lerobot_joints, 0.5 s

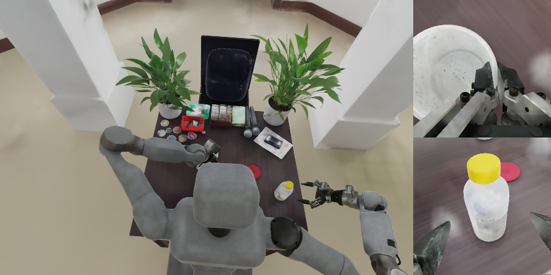R joints -147 27 100 95 51 14 -79, 262 -413 138, 28 77 -57, 94 -34 0, 88. L joints -45 -53 94 -119 -119 20 -35, 447 15 67, 40 -35 -85, -65 -76 1, 7. Camera -155 40 1245, 53 3 -85, 8 -100 1
{"right_j1.pos": -147.0, "right_j2.pos": 26.9, "right_j3.pos": 100.2, "right_j4.pos": 95.3, "right_j5.pos": 51.4, "right_j6.pos": 13.9, "right_j7.pos": -79.0, "right_grip.pos": 99, "left_j1.pos": -44.6, "left_j2.pos": -53.3, "left_j3.pos": 94.3, "left_j4.pos": -119.2, "left_j5.pos": -119.4, "left_j6.pos": 19.8, "left_j7.pos": -35.0, "left_grip.pos": 8}

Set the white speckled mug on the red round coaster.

{"right_j1.pos": -147.0, "right_j2.pos": 26.9, "right_j3.pos": 100.2, "right_j4.pos": 95.3, "right_j5.pos": 51.4, "right_j6.pos": 13.9, "right_j7.pos": -79.0, "right_grip.pos": 100, "left_j1.pos": -47.1, "left_j2.pos": -52.4, "left_j3.pos": 93.1, "left_j4.pos": -120.1, "left_j5.pos": -121.8, "left_j6.pos": 21.7, "left_j7.pos": -35.2, "left_grip.pos": 0}
